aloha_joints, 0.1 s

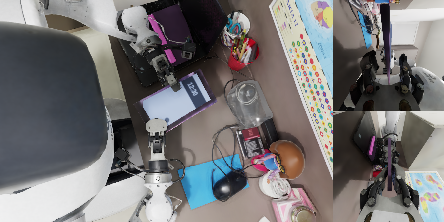R joints 77 46 -115 -126 -156 4 -36, 231 7 171, 22 98 0, 0 0 100, 10. L joints 91 -44 -68 -109 -39 -12 -47, 314 78 171, 26 -97 0, 0 0 100, 61. Camera 233 -99 1005, 4 15 -99, 96 -27 0
[1.591, -0.761, -1.187, -1.907, -0.674, -0.216, -0.813, 0.50, 1.340, 0.805, -1.999, -2.199, -2.717, 0.067, -0.621, 0.08]

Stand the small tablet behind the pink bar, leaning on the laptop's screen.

[1.590, -0.762, -1.187, -1.907, -0.674, -0.216, -0.813, 0.46, 1.340, 0.806, -2.000, -2.198, -2.717, 0.067, -0.622, 0.00]
